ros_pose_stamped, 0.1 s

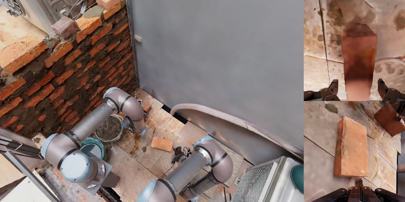R 461 -99 96, 42 51 -75, 78 22 59, 0. L 650 329 91, 49 -4 -87, 10 100 1, 74. Camera 77 -87 1588, 41 24 -88, 50 -87 0
right_pose: {position: {x: 0.4606, y: -0.0987, z: 0.0958}, orientation: {x: 0.517, y: 0.779, z: 0.353, w: 0.037}}
right_gripper: {position: 0.0004}
left_pose: {position: {x: 0.6498, y: 0.3285, z: 0.0911}, orientation: {x: 0.048, y: 0.966, z: -0.010, w: 0.255}}
left_gripper: {position: 0.0744}

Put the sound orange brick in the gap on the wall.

right_pose: {position: {x: 0.4605, y: -0.0986, z: 0.0959}, orientation: {x: 0.517, y: 0.779, z: 0.353, w: 0.037}}
right_gripper: {position: 0.0000}
left_pose: {position: {x: 0.6140, y: 0.3129, z: 0.1529}, orientation: {x: 0.097, y: 0.960, z: -0.005, w: 0.262}}
left_gripper: {position: 0.0625}
